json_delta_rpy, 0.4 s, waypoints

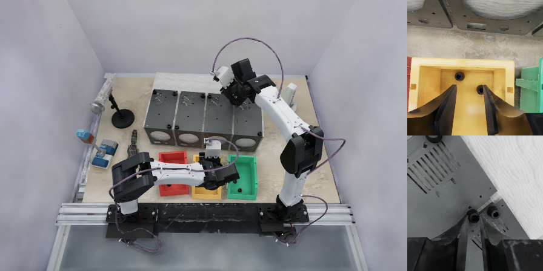R 434 -109 208, 51 29 -81, 73 -64 23, 15. L 197 -7 75, 78 3 -62, 3 -100 -1, 33. Camera -143 22 970, 47 -1 -88, 0 -100 1

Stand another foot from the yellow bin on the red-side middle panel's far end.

{"right": {"position": {"x": 24.0, "y": 9.3, "z": 13.7}, "rotation": {"roll": 3.0, "pitch": -4.9, "yaw": 2.1}, "grip": 0.13}, "left": {"position": {"x": 9.7, "y": 15.3, "z": -25.6}, "rotation": {"roll": 4.6, "pitch": -2.2, "yaw": 2.0}}}
